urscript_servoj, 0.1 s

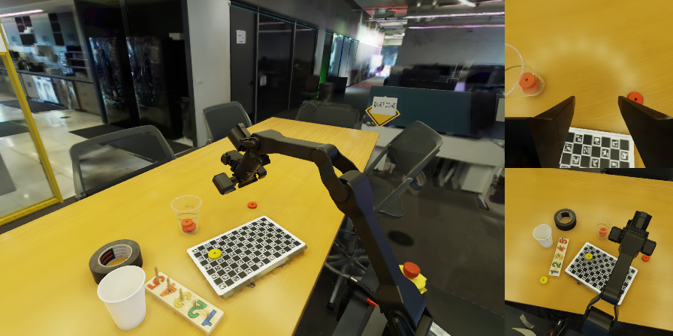R joints -5 128 122 -51 0 0, 560 -45 125, 54 -4 -84, -8 -100 0, 53. Camera 36 457 542, 60 -68 -42, -74 -67 3
servoj([-0.0812, 2.2282, 2.1224, -0.8904, -0.0048, -0.0007])
rq_move(98)

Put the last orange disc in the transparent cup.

servoj([-0.1853, 2.2917, 2.1696, -0.9494, -0.0053, -0.0008])
